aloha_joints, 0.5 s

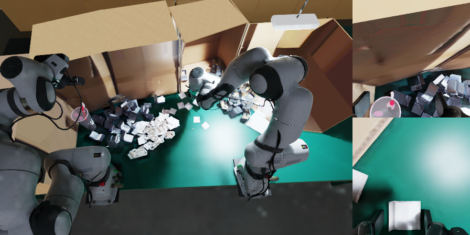R joints 4 26 26 -132 -39 152 98, 450 -144 11, 9 -9 -99, -59 -80 1, 59. L joints 4 -63 8 -159 2 123 6, 350 470 394, 47 -2 -88, 3 -100 4, 89. Camera -219 4 1156, 44 -1 -90, -4 -100 -1
[0.068, -1.094, 0.142, -2.770, 0.042, 2.150, 0.102, 1.00, 0.063, 0.448, 0.455, -2.299, -0.680, 2.654, 1.716, 0.66]

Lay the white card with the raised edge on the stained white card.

[0.068, -1.094, 0.142, -2.770, 0.042, 2.150, 0.102, 1.00, 0.086, 0.457, 0.428, -2.298, -0.720, 2.679, 1.754, 0.66]
